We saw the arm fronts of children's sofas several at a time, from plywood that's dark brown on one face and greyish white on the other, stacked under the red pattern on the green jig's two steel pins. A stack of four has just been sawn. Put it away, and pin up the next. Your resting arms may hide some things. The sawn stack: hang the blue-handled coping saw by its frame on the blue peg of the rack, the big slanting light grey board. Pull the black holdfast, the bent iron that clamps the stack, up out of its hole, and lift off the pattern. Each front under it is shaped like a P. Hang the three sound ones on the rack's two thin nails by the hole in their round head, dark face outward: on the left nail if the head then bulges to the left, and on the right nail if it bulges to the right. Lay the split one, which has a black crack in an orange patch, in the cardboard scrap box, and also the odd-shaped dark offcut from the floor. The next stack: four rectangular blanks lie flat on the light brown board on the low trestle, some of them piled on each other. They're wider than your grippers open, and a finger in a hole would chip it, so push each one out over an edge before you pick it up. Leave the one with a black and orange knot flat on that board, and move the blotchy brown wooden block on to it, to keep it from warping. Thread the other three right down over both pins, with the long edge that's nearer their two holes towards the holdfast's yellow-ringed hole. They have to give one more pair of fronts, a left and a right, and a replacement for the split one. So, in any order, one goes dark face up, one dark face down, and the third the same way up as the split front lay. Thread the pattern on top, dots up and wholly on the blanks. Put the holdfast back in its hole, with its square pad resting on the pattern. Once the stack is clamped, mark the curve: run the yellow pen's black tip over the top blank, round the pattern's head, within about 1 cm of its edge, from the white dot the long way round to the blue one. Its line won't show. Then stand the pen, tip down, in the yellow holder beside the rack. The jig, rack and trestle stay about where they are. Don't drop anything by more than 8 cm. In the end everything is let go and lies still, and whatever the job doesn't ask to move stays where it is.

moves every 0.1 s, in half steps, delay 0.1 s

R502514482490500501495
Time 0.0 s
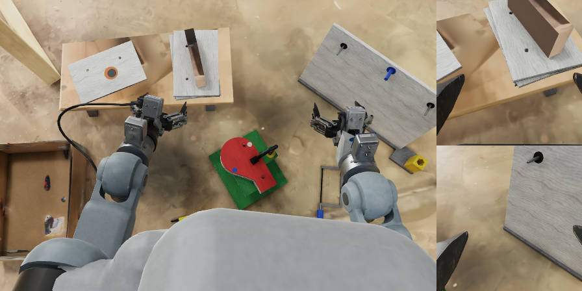C579 R574735325498557582600498503101e590682175 L468742333520560578597498477101e432685187

R506528463480502502500
R511542438470504504489
R513552422462504505491e525484491
R513560410456504505486e622448524
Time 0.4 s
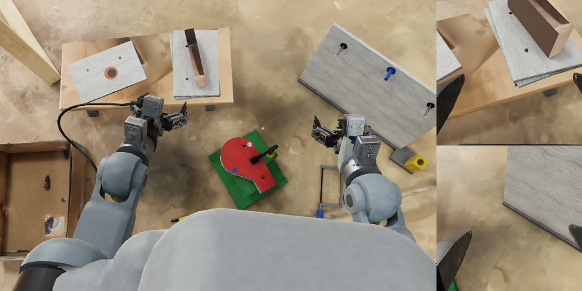C579 R575745311497575566600504500089e600676177 L468742333520560578597498477101e432685187

R515562408454502504490
R514570400450500500485e663416579
R512568402450500502489e623428584
R517568405452500502484
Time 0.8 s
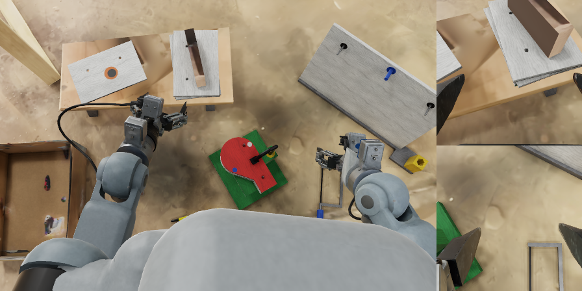C579 R577758290495594535600507496072e623665188 L468742333520560578597498477101e432685187

R521568407454502502489
R518562413458502503487e553460574
R521556425462502503492e545464575
R520540447472500499492
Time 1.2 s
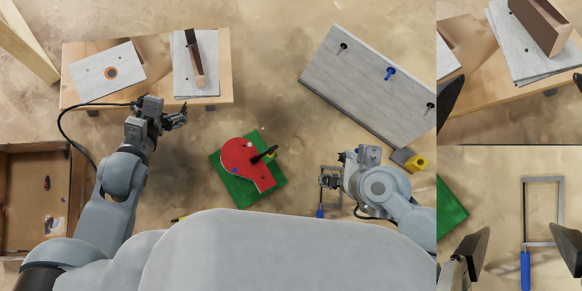C579 R579769274491599508599510492058e632658199 L468742333520560578597498477101e432685187

R516528466482500498495
R506514483492500499500
R509506495e508492513
R506502499e505492509
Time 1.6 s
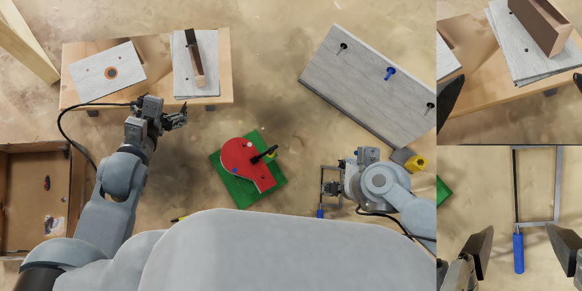C579 R580772270492600501599508491054e635656205 L468742333520560578597498477101e432685187

R504500502
hold
hold
R496516482
R492532465
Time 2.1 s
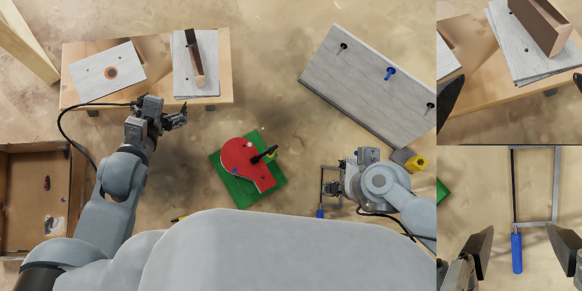C579 R581773270492600502599508491054e636656206 L468742333520560578597498477101e432685187

R485544443e504492503
R481548440e505492509
R492544447
R492540453
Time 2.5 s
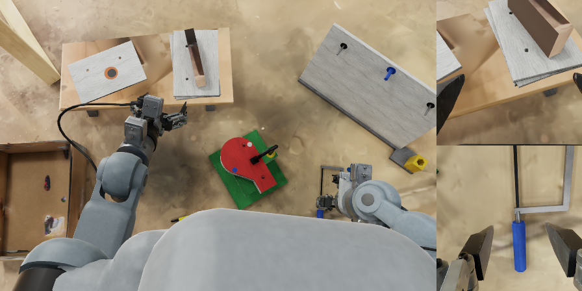C579 R578782259492600501599508491054e636655206 L468742333520560578597498477101e432685187

R490532467
R491526477e502502514
R495522491e502502520
R501522494
